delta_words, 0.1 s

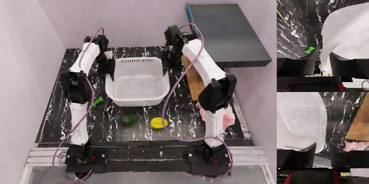R 144 666 506, -15 97 21, 99 13 7, 46. L -191 745 528, 14 99 1, 99 -14 -6, 45. Camera 852, -2 86 50, 100 2 0

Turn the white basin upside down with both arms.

R left 2 down 10 away 2 tipnear 1 open 1 L right 4 near 3 tipaway 0 open 1
